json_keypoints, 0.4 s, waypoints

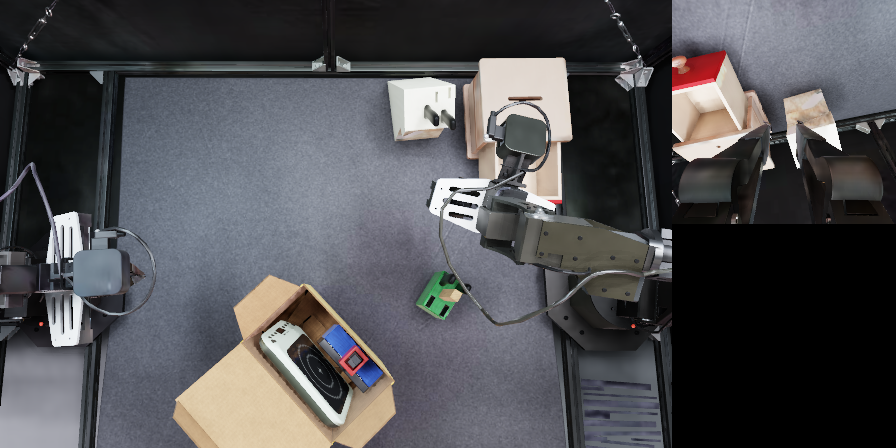R 137 -192 206, 40 2 -92, 18 98 10, 19. L 17 267 228, 4 -45 -89, 99 10 -1, 0. Camera -3 -1 857, 14 0 -99, 0 -100 0
{"right": {"points": [89.3, -194.2, 316.5, 133.3, -210.8, 204.4, 140.4, -172.9, 208.3]}, "left": {"points": [12.4, 320.4, 335.5, 27.0, 268.0, 228.1, 7.1, 265.9, 228.3]}}

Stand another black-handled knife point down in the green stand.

{"right": {"points": [144.8, -197.8, 301.0, 230.3, -207.3, 215.1, 226.7, -169.1, 216.0]}, "left": {"points": [12.5, 320.4, 335.5, 27.0, 267.9, 228.1, 7.1, 265.8, 228.3]}}
